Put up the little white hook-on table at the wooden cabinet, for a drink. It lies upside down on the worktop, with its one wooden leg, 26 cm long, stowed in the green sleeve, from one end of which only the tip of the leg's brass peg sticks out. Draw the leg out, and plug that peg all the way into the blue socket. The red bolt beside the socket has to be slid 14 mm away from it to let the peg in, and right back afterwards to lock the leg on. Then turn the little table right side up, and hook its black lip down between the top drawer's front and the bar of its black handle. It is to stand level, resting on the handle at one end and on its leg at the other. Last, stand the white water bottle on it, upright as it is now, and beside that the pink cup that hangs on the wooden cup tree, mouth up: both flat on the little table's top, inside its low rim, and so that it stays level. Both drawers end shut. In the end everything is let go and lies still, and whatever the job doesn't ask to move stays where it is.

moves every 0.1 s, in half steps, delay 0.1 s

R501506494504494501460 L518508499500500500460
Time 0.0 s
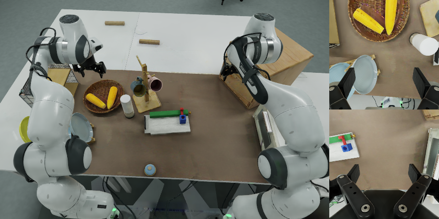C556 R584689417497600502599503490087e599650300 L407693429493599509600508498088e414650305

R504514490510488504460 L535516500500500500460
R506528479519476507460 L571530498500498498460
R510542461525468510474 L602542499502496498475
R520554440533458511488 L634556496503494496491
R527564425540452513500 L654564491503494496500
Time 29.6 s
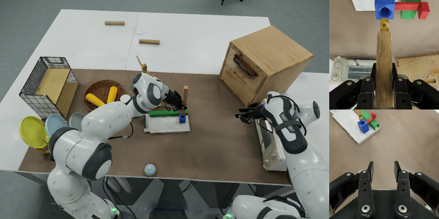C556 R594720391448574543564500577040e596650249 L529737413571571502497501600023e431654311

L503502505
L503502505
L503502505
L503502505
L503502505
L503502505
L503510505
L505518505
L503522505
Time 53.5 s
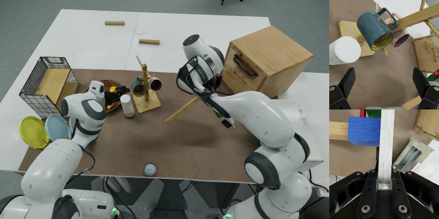C556 R560697407550586504574455550016e587652304 L444711419548560565579439498088e414650264

R462452486536464455490 L438502557545542582500
R462454484538462456490 L438502555543542582500
R468460487540460456490 L445502550539538573500
R475464492540460456490 L452502547534534564500
R488474500542460456490 L465506541526528551500
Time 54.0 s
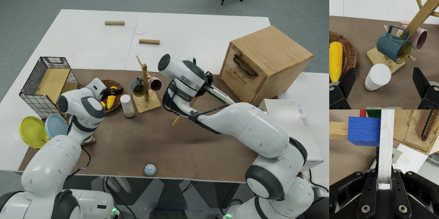C556 R555689408569565532547426548016e585650296 L432709425535560572593484468088e414649266

R497484508543460458490 L478508535519522542500
R509498518545460461490 L491510529510516528500
R516508523545460461490 L498510522505510517500
R529520533547460463490 L503510519502508511500
R540528541548460465490 L503512519501506508500
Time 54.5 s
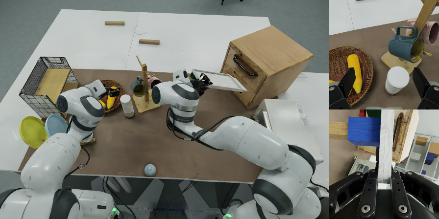C556 R557690417572533560519406529016e587648289 L430708427532559574592498462088e413649268

R547534544546462467490 L505512517499504506500
R547538544546462469490 L505512517499504506500
R535532532537466474490 L503512517
R525526520530470479490 L502508512
R508512503516480486490 L501504508
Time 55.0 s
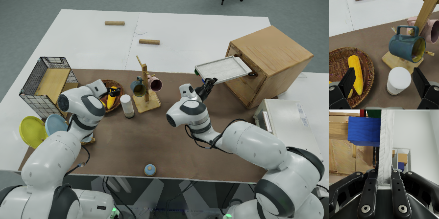C556 R567696427565504576500400505016e589648287 L430710429532560573592500460088e413648270

R493502493507486493490
R486494488503490496490
R484492487501490496490 L499498496
R484492487501490496490 L499498496
R484494485498490498490 L499498496
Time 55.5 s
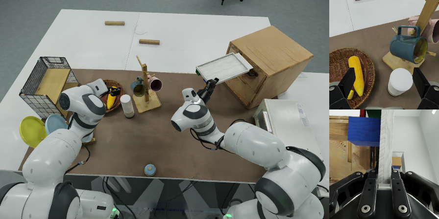C556 R567697428562500578498400501016e589648287 L430710430532561573592500460088e413648271

R488494484500492498490 L501498494
R492492485 L501498494
R496492487 L501498494
R499496494 L501498494
L501500494
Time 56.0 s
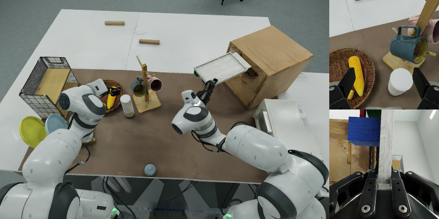C556 R566696426560499580497400501016e590647284 L430710430532560573592500460088e413648271

L501500496
R499502504 L501502496
R499502504 L501504496
R499502504 L501504496
R499502504 L501504496
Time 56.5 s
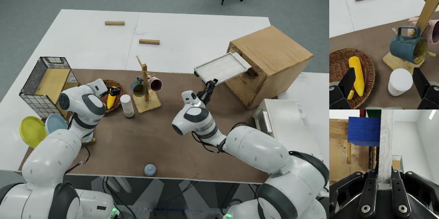C556 R566696425560499580497400501016e590647284 L430710429532560573592500460088e413648271

R499502504 L501502496
R499502504
R499502504
R499502504
R499502504
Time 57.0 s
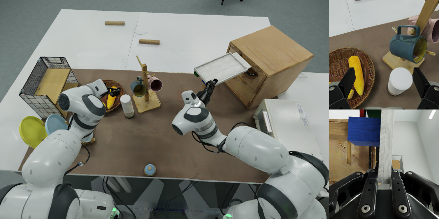C556 R566696426560499580497400501016e590647284 L430710429532560573592500460088e413648270

R499502504
R499500504
R499500504
R499498504
R499498504
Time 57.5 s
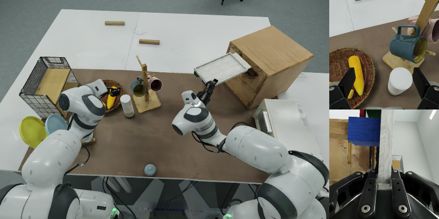C556 R566697426560499580497400501016e590647284 L430710429532560573592500460088e413648270

R498498502
R498498502
hold
hold
hold
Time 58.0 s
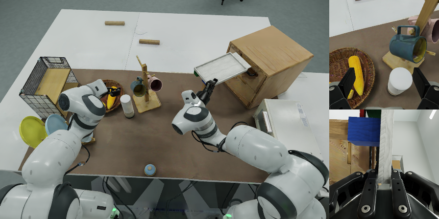C556 R566696426560499580497400501016e590647284 L430710429532560573592500460088e413648270

hold
hold
hold
hold
hold
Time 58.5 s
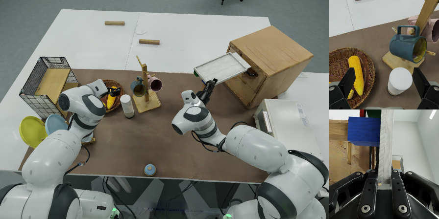C556 R566696426560499580497400501016e590647285 L430710429532560573592500460088e413648270

hold
hold
hold
hold
hold
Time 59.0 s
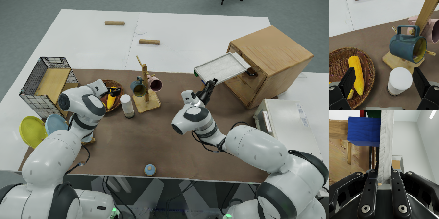C556 R566696426560499580497400501016e590647285 L430710429532560573592500460088e413648270

hold
hold
hold
hold
hold
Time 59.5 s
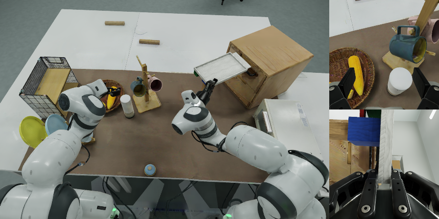C556 R566696426560499580497400501016e590647285 L430710429532560573592500460088e413648270

hold
hold
hold
hold
hold
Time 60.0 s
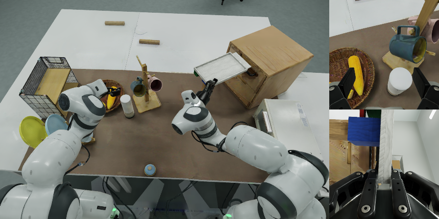C556 R566696426560499580497400501016e590647285 L430710429532560573592500460088e413648270

hold
hold
hold
hold
hold
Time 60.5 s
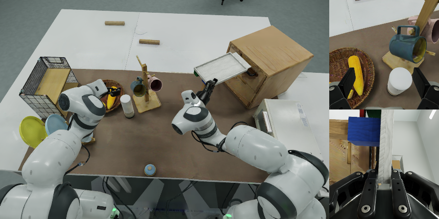C556 R566696426560499580497400501016e590647285 L430710429532560573592500460088e413648270

hold
hold
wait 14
R511504506498502500490
R520508511
R530514517496502501490
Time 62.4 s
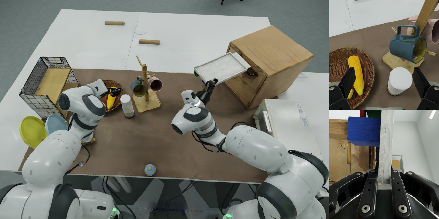C556 R567697426560499580496400501016e590647285 L430710429532560573592500460088e413648270

R537518524
R532520526
R528524525496496501490
R515526521496494501490
R508528515498494500490
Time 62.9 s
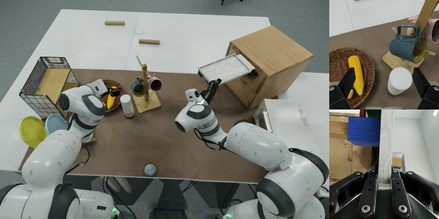C556 R573700429562501578497400504016e590648287 L430710429532560573592500460088e413648270

R502530512500494500490
R500532510502494500490
R501532508502494502490
R501532506504494503490
R501530504506496503490
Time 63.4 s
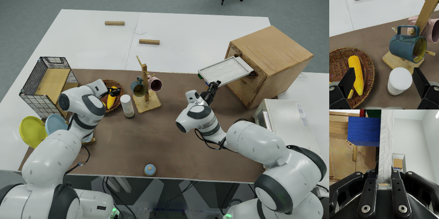C556 R573706430562503579496400507016e590648289 L430710429532560573592500460088e413648270

R501530504506496503490
R502520502506496503490
R502514502506496503490
R502512500506496503490
R502512500504496503490
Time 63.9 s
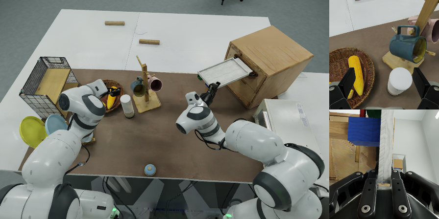C556 R573708430561502579496400506016e590648291 L430710429532560573592500460088e413648270

R502512500504496503490
R502512500
R502512500
R502510500
R502510500
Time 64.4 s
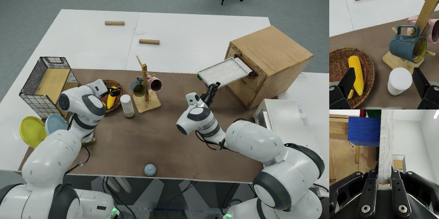C556 R573708430560500580496400503016e590648291 L430710429532560573592500460088e413648270

R500508500
R500508500
R500508500
R500508500
R500508500
R500508500
R500508498
R500508498
R500508498
R502508498
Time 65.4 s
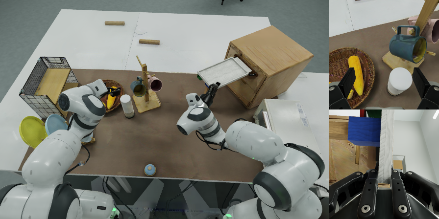C556 R573708431560500580497400503016e590648291 L430710429532560573592500460088e413648270

R500506498498500500523
R501506496498500500523
R501506496498500500523
R500500498500502500515
R488488486
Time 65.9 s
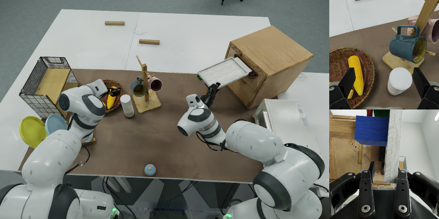C556 R573711430559502580496400505039e590648291 L430710429532560573592500460088e413648270

R476482474
R460482449
R449482427
R428484421500502500500
R411484425498500498500
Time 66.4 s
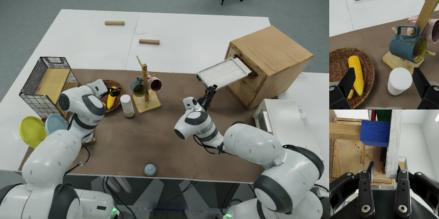C556 R564711423558503581498400506039e588648289 L430710429532560573592500460088e413648270

R389490459492496497500
R374498491487492496500
R364500524483492495500
R357504545481492495500
R351514555476492496500
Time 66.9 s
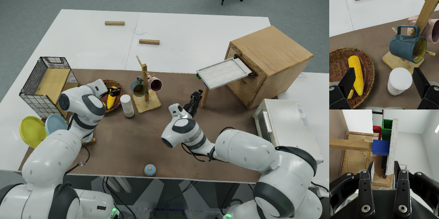C556 R540713420549509587494401514039e584650292 L430710429532560573592500460088e413648270

R347524556474490496500
R346534550470488495500
R345542543466484496500
R344550537464482496500
R347552531462480496500
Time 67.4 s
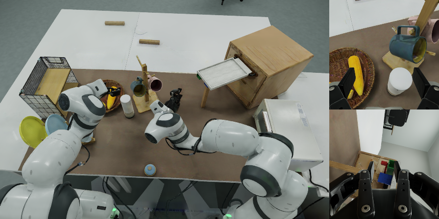C556 R513721426538523590487405530039e578656306 L430710429532560573592500460088e413648270

R347554528460478495500
R348556526460478495500
R373558542466482494500
R399560560470486495500
R442554571480492497500
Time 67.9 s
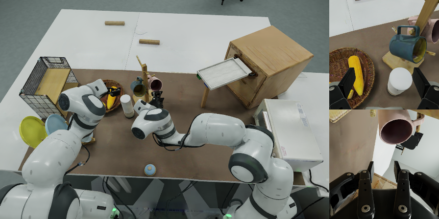C556 R491731431525540588479414546039e573663316 L430710429532560573592500460088e413648270

R473546575486498498500
R489526555492502499500
R492508537
R490496523
R491490515
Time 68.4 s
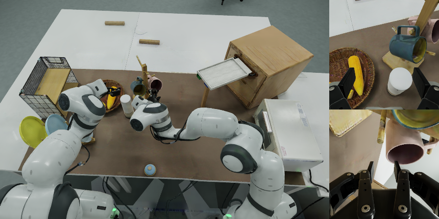C556 R489737437525545586479416550039e570669323 L430710429532560573592500460088e413648270

R492490511
R492492509
R495496507
R497498506
hold
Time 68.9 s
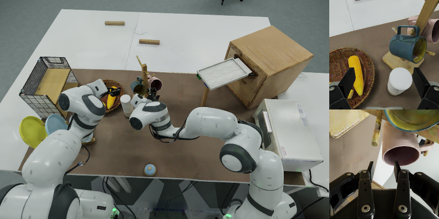C556 R488736439524544586478416549039e570670324 L430710429532560573592500460088e413648270

hold
R504500499
R505500497
R505500497
R505500497
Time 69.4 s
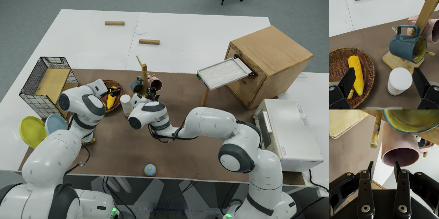C556 R488736439525544586478416550039e569671324 L430710429532560573592500460088e413648270

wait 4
R502506512
R504514527
R503522543
R497530552
R491532557
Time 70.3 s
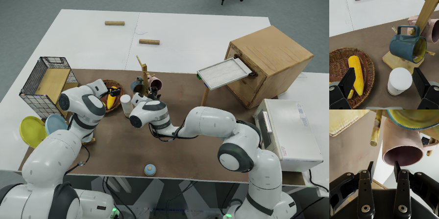C556 R491738442528545585479416551039e569672325 L430710429532560573592500460088e413648270

R486532559502494502500
R482522546504492503500
R481512531504492501500
R481504519504494501500
R482498513504494501500
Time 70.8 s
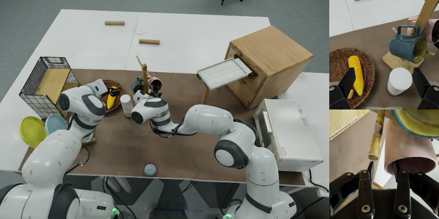C556 R491742448528546585479417552039e568676329 L430710429532560573592500460088e413648270

R484498512504494501500
R486500512504494501500
R488502510504494501500
R492504509
R497502506
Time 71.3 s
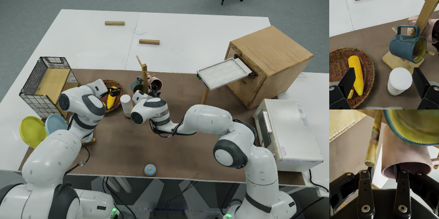C556 R489742449526544586477416550039e567677329 L430710429532560573592500460088e413648270

hold
hold
hold
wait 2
R502498498500502502460
R503498496500502502460
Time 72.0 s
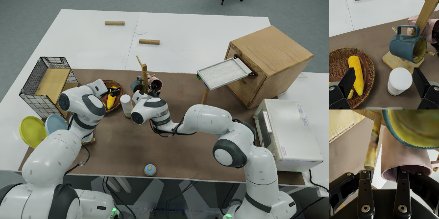C556 R489742450525544586477416549031e567677330 L430710429532560573592500460088e413648271

R503498496500502502462
R503498496500502502477
R501500496500500500488
R501500496500500500488
R503492492500500500488
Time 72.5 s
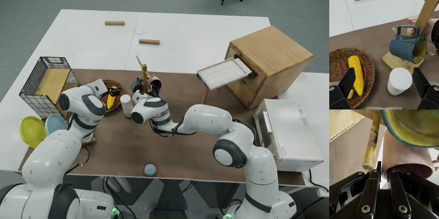C556 R489742450525544586478416549012e567677330 L430710429532560573592500460088e413648271

R506486487
R519480493
R535474500
R548472504
R554474507
R556476505
R556478503
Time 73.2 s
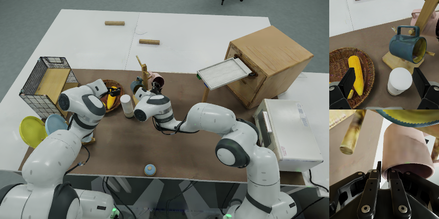C556 R494738453525543587479415548012e570674329 L430710429532560573592500460088e413648271

R548476482495498495490
R539474460493496495490
R525474425491494492490
R515472399490492488490
R515462383486490486490
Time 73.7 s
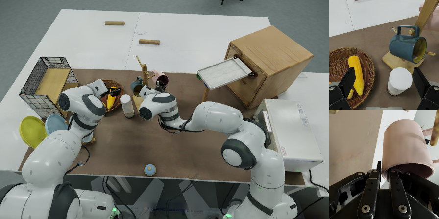C556 R498734449524545586479416549012e575668324 L430710429532560573592500460088e413648271

R522452376485490483490
R546420394481486479490
R567396412480484474490
R580370434478480474490
R588350448480480472490
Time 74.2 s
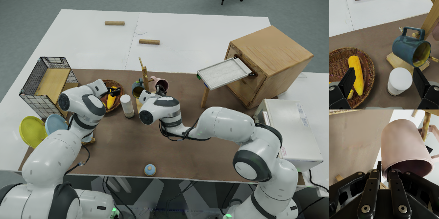C556 R502723433522553582467425558012e580658311 L430710429532560573592500460088e413648271

R591342454480480472490
R585346453480478472490
R590364458476476472490
R597380467474476471490
R614402484474476473490
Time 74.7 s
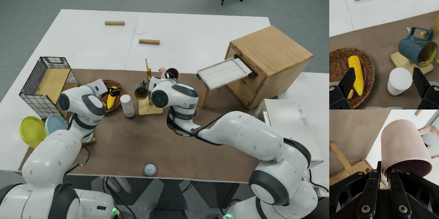C556 R520692427522562576449441563011e587649292 L430710429532560573592500460088e413648271

R626418498474474473490
R637442517474474473490
R641462527474474475490
R640480535473476477490
R638490539475476478490
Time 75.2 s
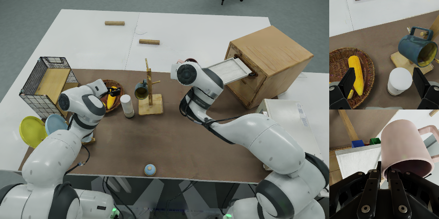C556 R545682431523569568435459564011e591647285 L430710429532560573592500460088e413648271

R633492542475474480490 L501512492
R631488544475474480490 L505526485
R628484545475474480490 L507550469
R626484549475474480490 L512572453
R625488553475474482490 L516586440
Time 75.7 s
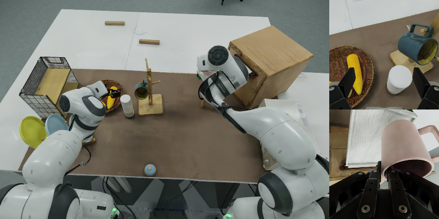C556 R574680439526574561424477560011e594647287 L431715427532561573592499460088e412648271

R625492555473476481490 L515592432
R618492556472476483490 L514590427
R613492555472478483490 L512586427
R587494549476480488490 L511568435
R566496541479482491490 L507554442
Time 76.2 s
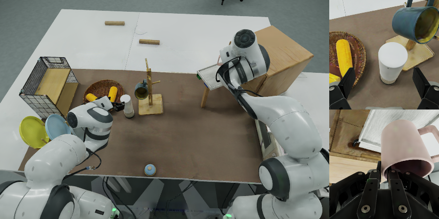C556 R601678448531579553416497554011e598648295 L434733417532561573592499460088e409648271

R530498529485486495490 L503530460
R505500519488488500490 L501514472
R490500511491490503490 L497502479
R487500504493492503490 L499498482
R488500502493492503490 L499498482
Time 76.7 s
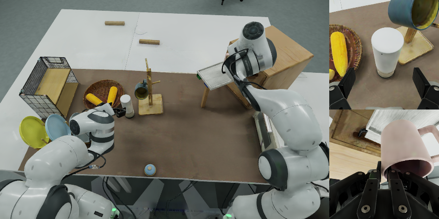C556 R605678451531580552414500552011e600650300 L434736414532561573592500460088e407648271

R488502502493492503490 L499498482
R489502502494494501490 L499500484
R493502503 L500498488
R495502503 L499498494
R497502504
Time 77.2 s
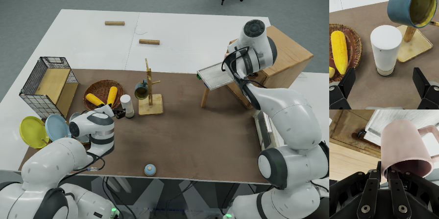C556 R604678451529582550413501549011e600650301 L434736412532560573592500460088e406649269

hold
hold
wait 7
R501514506499506506490
R500528514496510510490
R498540522494514513490
